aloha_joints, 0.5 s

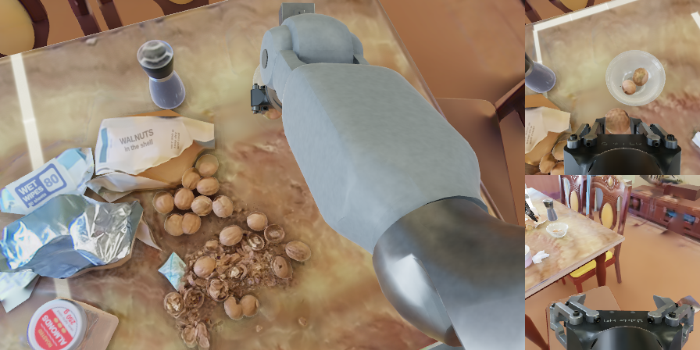R joints -143 47 112 121 53 -32 -50, 300 -462 294, 74 31 -60, 39 -92 1, 102. L joints -34 -61 104 -64 -104 40 9, 692 181 117, 35 -17 -92, -60 -80 -9, 36. Camera 421 448 757, 28 -25 -93, -65 -76 1
[-0.596, -1.061, 1.810, -1.122, -1.809, 0.694, 0.156, 0.35, -2.503, 0.821, 1.953, 2.118, 0.933, -0.563, -0.866, 1.00]

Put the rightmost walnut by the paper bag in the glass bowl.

[-0.486, -1.242, 1.732, -1.039, -2.286, 0.545, -0.349, 0.15, -2.503, 0.821, 1.953, 2.118, 0.933, -0.563, -0.866, 1.00]
